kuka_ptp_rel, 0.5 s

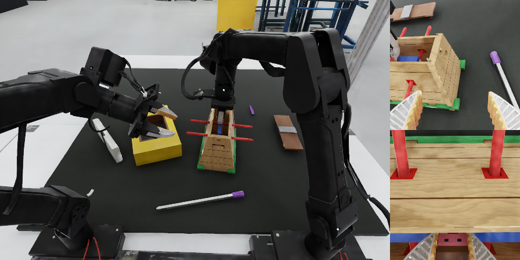R joints 33 120 108 -77 0 -51, 347 -68 140, 1 1 -100, 99 -13 1, 18. L joints -23 57 45 -33 47 52, 192 71 238, 15 -85 -50, -97 -3 -23, 46. Camera -208 -4 563, 76 3 -65, 4 -100 0

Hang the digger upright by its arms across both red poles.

R: PTP_REL {A1 0.03, A2 -0.31, A3 -1.73, A4 1.35, A5 0.00, A6 0.03}
R: GRIP(0.0)
L: GRIP(46.4)
